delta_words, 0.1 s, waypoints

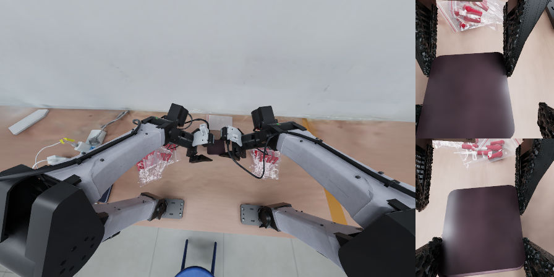R 57 460 173, -79 62 5, 8 2 100, 70. L 6 462 166, 80 59 -11, -9 -6 -99, 94. Camera 573, -1 91 42, 100 1 0

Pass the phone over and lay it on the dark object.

R right 1 tipaway 0 close 10 L up 1 away 11 tipaway 3 ccw 2 tipleft 1
